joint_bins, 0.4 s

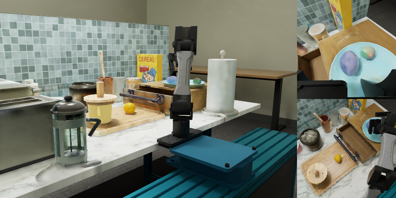R joints -56 126 120 -40 -26 -15, 362 -427 184, 72 -28 -63, -45 -88 -12, 73. Camera -583 774 347, 68 -70 -19, -72 -70 0

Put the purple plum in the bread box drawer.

129 127 126 130 129 129 251
